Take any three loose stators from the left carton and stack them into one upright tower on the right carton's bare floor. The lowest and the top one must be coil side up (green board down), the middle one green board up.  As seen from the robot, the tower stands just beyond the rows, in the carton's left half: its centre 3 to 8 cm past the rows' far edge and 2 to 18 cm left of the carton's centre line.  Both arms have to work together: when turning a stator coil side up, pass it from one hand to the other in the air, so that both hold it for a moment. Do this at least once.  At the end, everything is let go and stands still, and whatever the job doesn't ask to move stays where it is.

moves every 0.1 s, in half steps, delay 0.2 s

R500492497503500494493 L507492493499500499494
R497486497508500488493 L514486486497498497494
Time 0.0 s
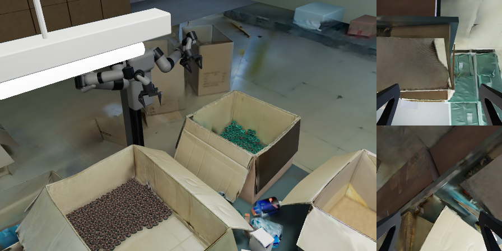C535 R453749664521596480598479504089e351718680 L518732751542578454573501568089e488736840

R496466490515500473495 L529468467493496493479
R493452487523500461500 L540452452490494490483
R488442480528502450491 L543444447490494488469
R488434478533502443492 L543444447490496488478
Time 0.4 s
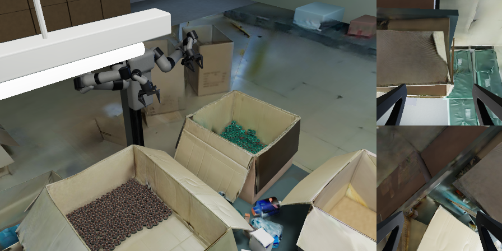C535 R452741662541591491591459503080e347724684 L524726744547574451571501570059e493731837

R487432476537500441489 L532458461494498492489
R487432476537500441492 L519470474497498494500
R487432476535500440488 L510486487
R487432476534500441492 L504494496
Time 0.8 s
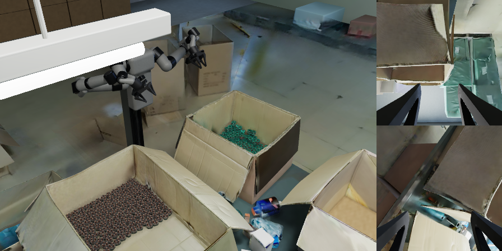C535 R450726657575565510566426489064e342732689 L529719737552569450570499571041e498725834

R490432476533500443486e497538509 L503496500
R495430479533500443489e503534503 L503496500
R524442498520498456495 L503496500
R550462512508498474500 L503496500
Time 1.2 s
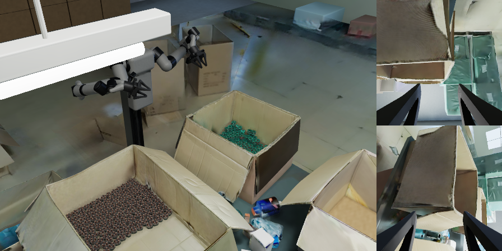C535 R449717651593531520536412469047e341736691 L529719736552569450570499571041e499724833

R550496517504496493500 L503496500
R537504516 L501498501
R517504505
R507506504
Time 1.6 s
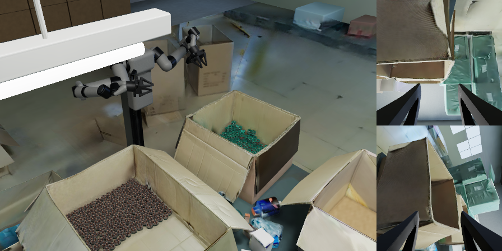C535 R456711653596518522525409466047e342736689 L529719736552569449570500571041e499724833

R503504503
R503504503
R503502503
R503504503
R503502503
R503502503
R503504503
R503504503
R503502503
R503502503
R503502503
R503502503
R503504503
R503502503
hold
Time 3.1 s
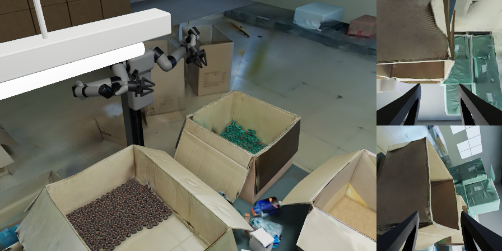C535 R457712653596519522526409466047e343735687 L529719736552569449570500571041e499724833

B505498502
B510496504
B514495506
B517493507
B518493507
B518493508
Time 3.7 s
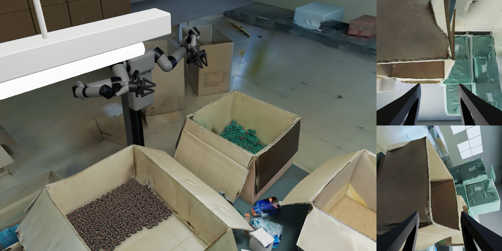C535 R460712651595519523526409467047e344735684 L531719734552569450569500572041e500724831

B518493508
B518493508
B518493508
B518493508
